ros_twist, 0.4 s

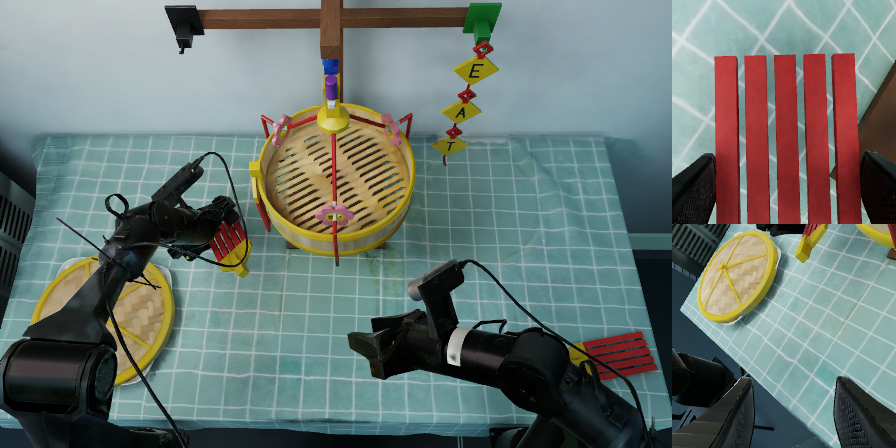R 142 -44 287, 30 73 -61, 52 -66 -54, 39. L 376 216 104, 35 -22 -91, 52 -76 39, 70. Camera 0 -10 949, 41 1 -91, 0 -100 -1

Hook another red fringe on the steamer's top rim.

right_twist: {linear: {x: -0.021, y: 0.001, z: 0.058}, angular: {x: -0.31, y: -1.13, z: 0.67}}
right_gripper: {position: 0.038}
left_twist: {linear: {x: -0.191, y: -0.162, z: 0.112}, angular: {x: -0.93, y: 0.57, z: 0.71}}
left_gripper: {position: 0.059}
